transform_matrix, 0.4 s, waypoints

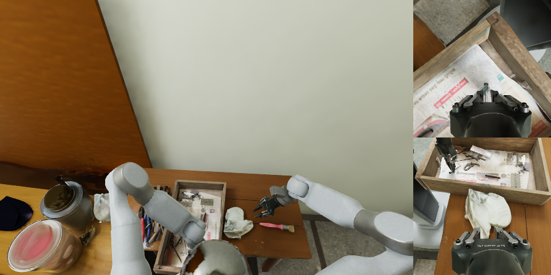R 403 -209 154, -4 48 -87, 100 8 0, 30. L 232 69 20, -6 -6 -100, -76 65 1, 16. Camera -49 13 1200, 68 4 -74, 6 -100 0
right matrix: -0.066 0.997 -0.038 0.403 0.872 0.076 0.484 -0.209 0.485 -0.002 -0.874 0.154; gripper: 0.030
left matrix: -0.645 -0.761 -0.064 0.232 -0.759 0.649 -0.060 0.069 0.087 0.010 -0.996 0.020; gripper: 0.016

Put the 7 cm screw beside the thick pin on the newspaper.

right matrix: -0.065 0.997 -0.037 0.403 0.872 0.074 0.483 -0.209 0.485 -0.001 -0.875 0.154
left matrix: -0.644 -0.763 -0.059 0.232 -0.760 0.647 -0.061 0.068 0.085 0.005 -0.996 0.020; gripper: 0.000
